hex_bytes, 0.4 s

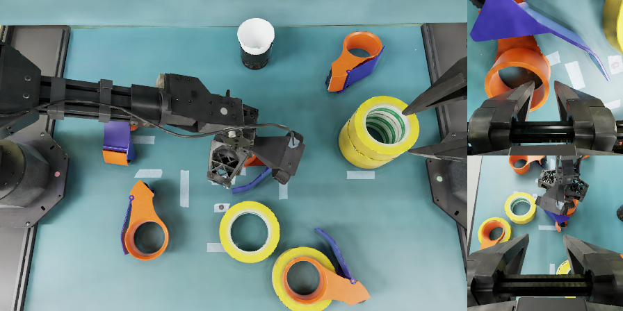R 200 350 129, -70 71 -1, -1 1 100, 43. L -23 638 180, -1 100 0, -37 -1 -93, 24. Camera 679, -4 96 28, 100 4 0

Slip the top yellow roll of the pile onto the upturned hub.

6449B18A17765CD8FA4CF7F78C658584B956745315
